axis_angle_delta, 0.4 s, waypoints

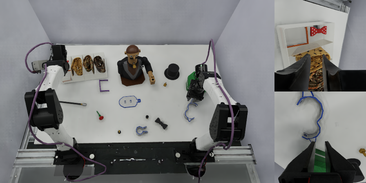R 288 -320 82, 25 -8 -96, 35 94 1, 21. L 466 421 150, 49 58 -65, 74 12 66, 21. Camera -170 17 962, 50 -3 -87, -2 -100 3

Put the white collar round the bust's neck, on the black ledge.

right position: -0.8 0.4 -1.1; rotation: -0.25 0.06 -0.97 2.0; gripper: 1.9
left position: 0.0 0.0 0.0; rotation: -0.40 -0.81 -0.42 0.1; gripper: 2.2
